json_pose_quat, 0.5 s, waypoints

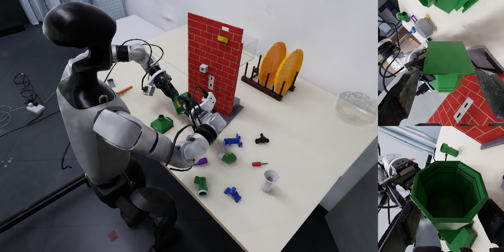R 310 20 85, 13 96 -24, 35 -27 -90, 62. L 297 61 93, 5 -88 -48, 65 39 -65, 72. Camera -118 -534 683, 44 54 -72, 77 -64 0
{"right": {"position": [0.310, 0.020, 0.085], "rotation": [0.596, -0.780, -0.099, -0.162], "gripper": 0.062}, "left": {"position": [0.297, 0.061, 0.093], "rotation": [0.201, 0.287, 0.810, -0.470], "gripper": 0.072}}

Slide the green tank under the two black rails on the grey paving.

{"right": {"gripper": 0.022}, "left": {"position": [0.295, 0.080, 0.107], "rotation": [0.199, 0.290, 0.809, -0.471]}}
